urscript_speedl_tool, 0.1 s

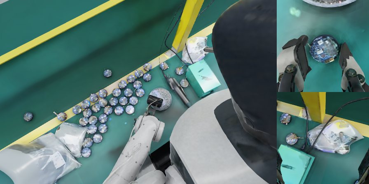R 331 807 510, -60 61 52, 65 -2 76, 121. L 66 1002 176, 10 95 29, 95 0 -33, 43. Camera 1019, 0 95 31, 100 0 0

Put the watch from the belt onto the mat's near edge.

speedl(in_tool([0.000, 0.000, 0.000, 0.00, 0.00, 0.00]), a=5) # right
rq_move(0) # right
speedl(in_tool([0.000, 0.000, 0.000, 0.00, 0.00, 0.00]), a=5) # left
rq_move(111) # left
